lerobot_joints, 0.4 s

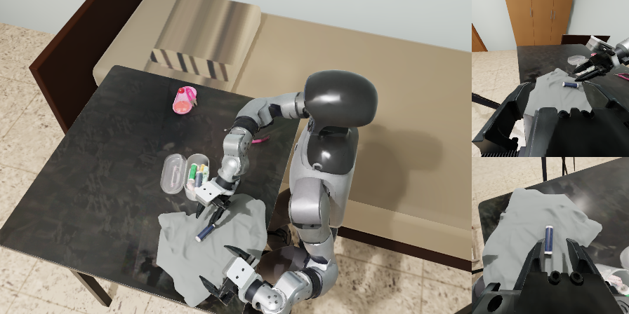R joints -74 -12 65 1 85 50 -31, 244 144 64, 28 64 -72, 92 -39 1, 35. L joints 14 17 73 -37 -20 48 -83, 164 275 141, 89 -38 -26, -37 -92 9, 81. Camera 17 590 1054, 17 -55 -82, -95 -30 0
{"right_j1.pos": -74.4, "right_j2.pos": -11.9, "right_j3.pos": 64.8, "right_j4.pos": 1.2, "right_j5.pos": 85.3, "right_j6.pos": 49.7, "right_j7.pos": -30.6, "right_grip.pos": 43, "left_j1.pos": 13.9, "left_j2.pos": 17.2, "left_j3.pos": 72.8, "left_j4.pos": -37.4, "left_j5.pos": -19.5, "left_j6.pos": 47.6, "left_j7.pos": -82.9, "left_grip.pos": 100}

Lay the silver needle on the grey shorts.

{"right_j1.pos": -63.3, "right_j2.pos": -44.6, "right_j3.pos": 48.0, "right_j4.pos": -31.2, "right_j5.pos": 95.6, "right_j6.pos": 62.7, "right_j7.pos": -26.2, "right_grip.pos": 63, "left_j1.pos": 13.9, "left_j2.pos": 17.2, "left_j3.pos": 72.8, "left_j4.pos": -37.4, "left_j5.pos": -19.5, "left_j6.pos": 47.6, "left_j7.pos": -82.9, "left_grip.pos": 100}
